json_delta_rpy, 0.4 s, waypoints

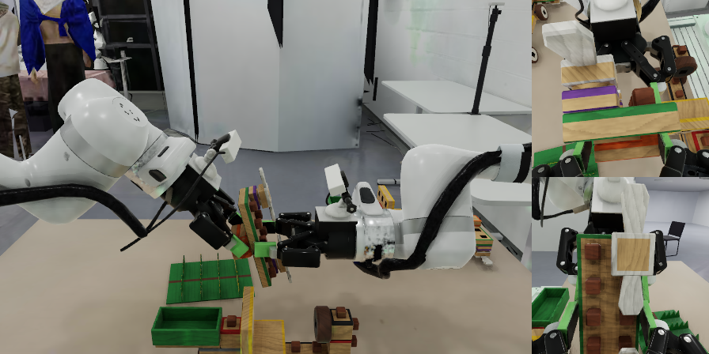R 469 -13 183, 0 100 0, 100 0 0, 64. L 471 7 177, 0 -70 -71, -100 1 -1, 71. Camera -138 -20 528, 93 -1 -36, -1 -100 0

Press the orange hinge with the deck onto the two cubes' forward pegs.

{"right": {"position": {"x": -1.8, "y": -12.0, "z": 1.2}, "rotation": {"roll": 0.1, "pitch": 0.1, "yaw": 0.0}, "grip": 0.29}, "left": {"position": {"x": -0.7, "y": 1.7, "z": 4.0}, "rotation": {"roll": 0.0, "pitch": 0.0, "yaw": -0.1}, "grip": 1.00}}
